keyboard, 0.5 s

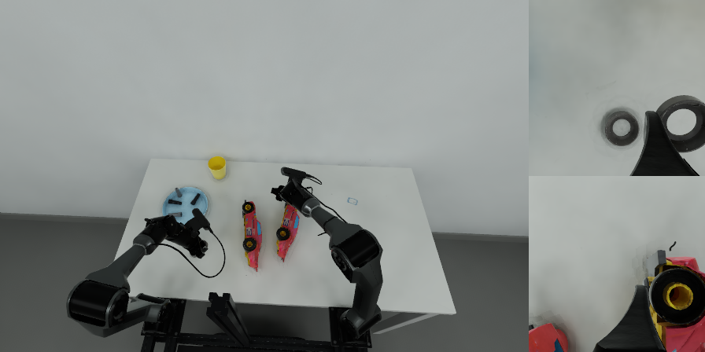R 98 896 530, 11 89 44, 96 2 -29, 55. L -225 930 359, 29 95 12, 63 -9 -77, 37. Camera 1023, -1 82 57, 100 1 0

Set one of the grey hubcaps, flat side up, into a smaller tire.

R> a24 r68 s52 k2 e1 j19 L> d61 r86 s14 i3 e2 l19 x12
